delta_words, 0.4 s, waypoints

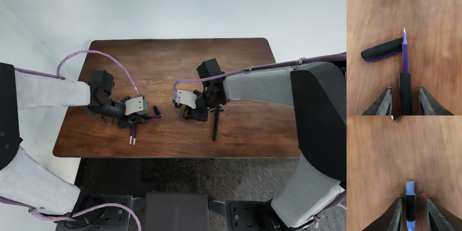R 40 541 275, -49 87 7, 16 1 99, 26. L -130 537 258, 63 77 9, 14 0 -99, 28. Camera 555, -2 90 44, 100 3 0

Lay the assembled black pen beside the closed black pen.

R right 2 down 3 near 1 tipright 1 close 26 L down 2 tipaway 0 close 28
